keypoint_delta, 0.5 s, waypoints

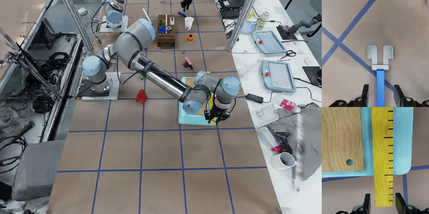R 292 879 399, -1 99 -11, 100 1 -7, 39. L 229 924 1600, 0 100 0, -75 0 -66, 39. Camera 997, -1 87 49, 100 1 0

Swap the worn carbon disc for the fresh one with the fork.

R501451506506500499497500500 L500500500497500497504500503
